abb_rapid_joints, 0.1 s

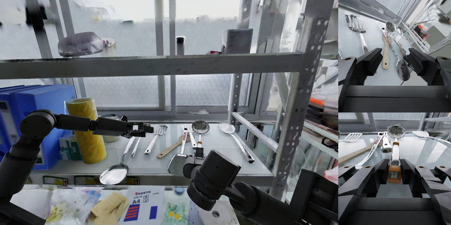R joints -25 101 30 -95 -13 111 61, 642 -107 20, 91 -16 -38, -17 -99 0, 22. L joints -145 -84 114 -103 -54 78 -32, 658 110 128, 48 -79 -37, -56 -61 57, 54. Torso joints 124. Base. Camera 106 1 403, 95 3 -32, 2 -100 -2
T_ROB_R: MoveAbsJ [-24.8,100.6,29.7,-95.0,-12.6,110.7,61.0], vmax, fine, tool0;
T_ROB_R: g_MoveTo 21.8;
T_ROB_L: MoveAbsJ [-144.6,-83.6,114.5,-102.7,-53.9,78.0,-31.9], vmax, fine, tool0;
T_ROB_L: g_MoveTo 54.4;
Set_torso [124.1];
Set_base [0.0,0.0,0.0];

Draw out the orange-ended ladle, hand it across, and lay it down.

T_ROB_R: MoveAbsJ [-24.8,100.6,29.6,-95.0,-12.6,110.7,61.1], vmax, fine, tool0;
T_ROB_R: g_MoveTo 0.0;
T_ROB_L: MoveAbsJ [-145.1,-87.6,117.5,-101.3,-42.1,77.3,-45.0], vmax, fine, tool0;
T_ROB_L: g_MoveTo 55.1;
